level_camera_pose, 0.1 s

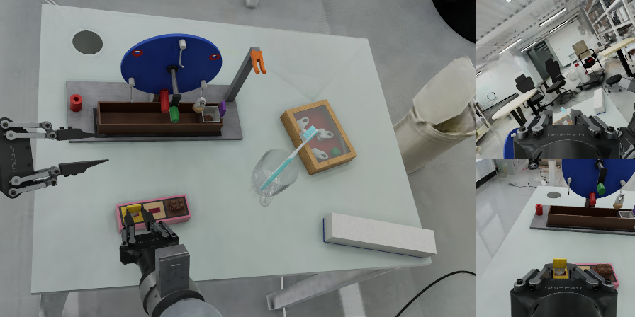R 75 814 285, -22 60 77, 96 0 27, 22. L 0 573 279, 95 9 31, 23 49 -84, 30. Camera 880, 28 86 44, 95 -31 0
R519703321478560577596500527022 L500643320595509531523549416030

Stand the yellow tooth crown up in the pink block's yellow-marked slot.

R519704322478560577596499527009
